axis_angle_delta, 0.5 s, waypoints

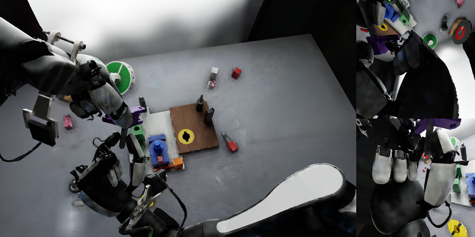R 405 102 201, 96 -26 -11, -28 -94 -20, 10, tips 44 91 66, 45 55 71, 27 74 4, 40 74 -9, 51 73 -27. L 434 89 233, -19 -86 -47, 73 19 -65, 26, tips 36 -99 69, 35 -46 71, 12 -75 5, 24 -77 -10, 38 -77 -26. Camera 224 18 640, 42 -7 -90, -16 -99 0

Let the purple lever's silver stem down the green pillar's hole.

right position: 0.0 0.0 0.2; rotation: 0.83 -0.37 0.42 0.2; gripper: 2.5; thumb: 0.0 0.5 0.1; index: 0.0 -0.3 0.1
left position: -0.1 -0.1 0.0; rotation: -0.98 -0.19 0.01 0.5; gripper: 0.0; thumb: 0.0 0.2 0.0; index: 0.0 -0.1 0.0
